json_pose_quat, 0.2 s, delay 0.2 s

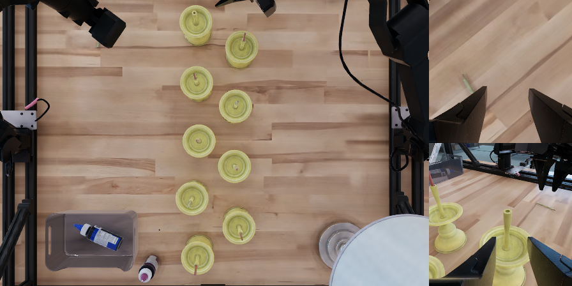R 299 -8 125, -53 80 -29, 83 55 -2, 25. L 260 243 79, -3 -25 -97, -61 -76 21, 34. Camera -7 -5 852, 0 0 -100, 0 -100 0
{"right": {"position": [0.299, -0.008, 0.125], "rotation": [0.530, -0.384, -0.704, -0.277], "gripper": 0.025}, "left": {"position": [0.260, 0.243, 0.079], "rotation": [0.124, 0.938, -0.324, 0.028], "gripper": 0.034}}

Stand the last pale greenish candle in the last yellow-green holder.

{"right": {"position": [0.299, -0.008, 0.126], "gripper": 0.026}, "left": {"position": [0.260, 0.254, 0.072], "rotation": [0.093, 0.959, -0.268, 0.006]}}
